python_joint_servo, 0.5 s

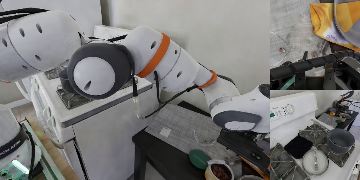R joints -40 72 -9 -52 26 135 -51, 612 -569 -97, 28 -3 -96, -14 -99 -1, 36. Camera 65 -474 404, 65 55 -52, 66 -75 2
arm.servo_j([-0.705, 1.250, -0.148, -0.908, 0.451, 2.356, -0.891])
arm.gripper.move(0.036)

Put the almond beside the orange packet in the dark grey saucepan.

arm.servo_j([-0.711, 1.293, -0.142, -0.907, 0.459, 2.397, -0.912])
arm.gripper.move(0.035)
